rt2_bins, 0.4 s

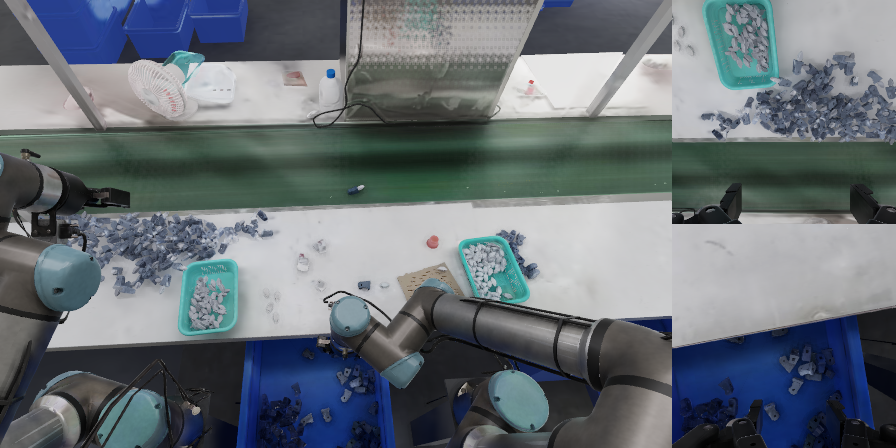R 146 -45 54, 0 0 -100, -19 -98 0, 55. L 381 440 428, 48 -1 -88, 2 100 -1, 87. Camera -93 -2 1047, 54 -4 -84, -5 -100 1

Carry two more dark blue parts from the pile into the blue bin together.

0 200 91 135 128 128 82 95 128 128 128 128 128 128 0
